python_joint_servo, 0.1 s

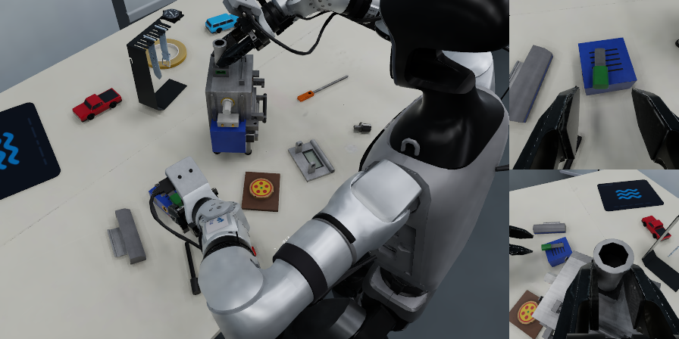R joints -85 -49 47 16 64 44 32, 395 -6 217, 40 77 -49, 89 -46 -1, 22. L joints -23 94 -45 -30 -90 4 26, 293 200 75, 77 -17 -62, -21 -98 1, 45. Camera -78 437 711, 40 -46 -79, -75 -66 0
right.servo_j([-1.490, -0.851, 0.820, 0.278, 1.112, 0.764, 0.552])
right.gripper.move(0.022)
left.servo_j([-0.401, 1.640, -0.787, -0.529, -1.576, 0.065, 0.452])
left.gripper.move(0.045)

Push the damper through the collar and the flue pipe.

right.servo_j([-1.491, -0.850, 0.820, 0.280, 1.112, 0.766, 0.552])
right.gripper.move(0.000)
left.servo_j([-0.468, 1.519, -0.796, -0.413, -1.562, 0.143, 0.429])
left.gripper.move(0.044)
